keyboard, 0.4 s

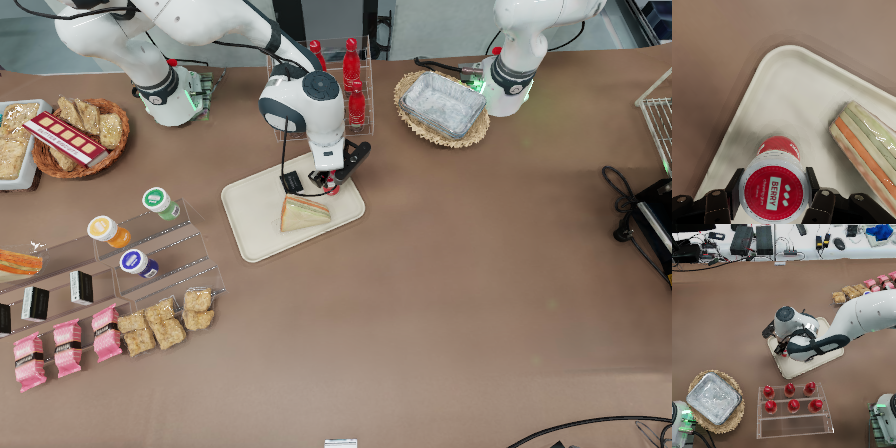R -53 872 500, 0 100 0, -62 0 -79, 56. Camera 949, -4 92 38, 100 4 0

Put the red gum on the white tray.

> d3 f5 s2 z13
